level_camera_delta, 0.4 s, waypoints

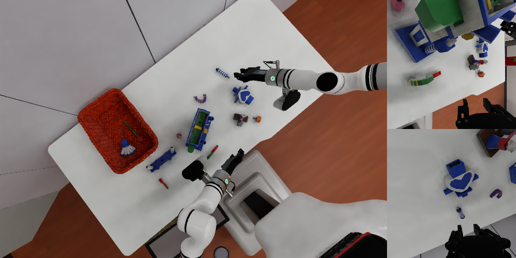R 182 728 289, -55 74 38, -78 -29 -56, 29. L 160 725 -30, 49 73 48, 55 -68 49, 39. Camera 825, 0 100 9, 100 0 0

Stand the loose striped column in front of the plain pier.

R459564526530463484499 L500501500500500500501
